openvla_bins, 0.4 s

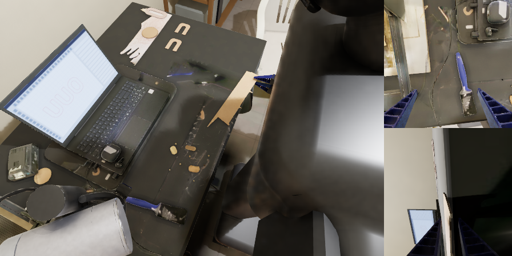R 278 -209 881, -85 -38 36, 13 52 85, 27. L -197 211 486, -25 25 93, 46 -82 35, 93. Camera 698, 0 -44 -90

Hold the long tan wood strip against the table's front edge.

128 127 126 129 128 128 30 135 127 146 120 141 114 228
